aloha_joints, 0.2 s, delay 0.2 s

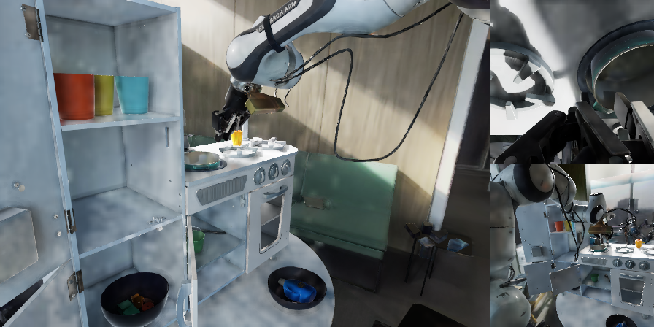R joints -4 10 1 -107 9 146 -17, 720 -30 524, 46 6 -89, -12 99 1, 31. Camera 56 490 677, 71 -66 -26, -67 -74 4
[-0.077, 0.173, 0.021, -1.865, 0.149, 2.540, -0.290, 0.35]

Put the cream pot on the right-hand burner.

[-0.074, 0.261, 0.025, -1.834, 0.155, 2.602, -0.298, 0.35]
